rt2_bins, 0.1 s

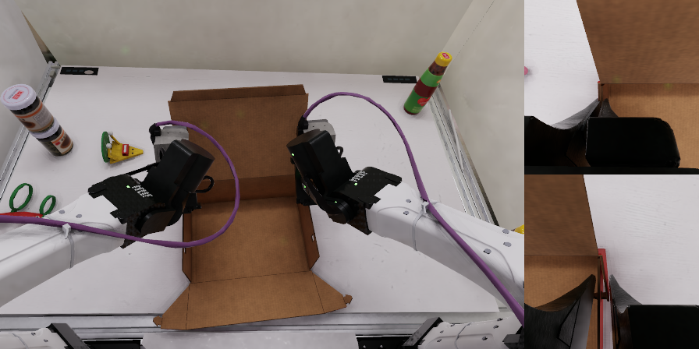R 326 -116 97, 68 7 -73, 11 -99 1, 16. L 305 140 103, 69 7 -72, 10 -100 0, 5. Camera -1 5 702, 51 -4 -86, -2 -100 4

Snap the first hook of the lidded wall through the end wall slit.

0 128 128 128 127 128 128 228 128 128 128 128 128 128 255
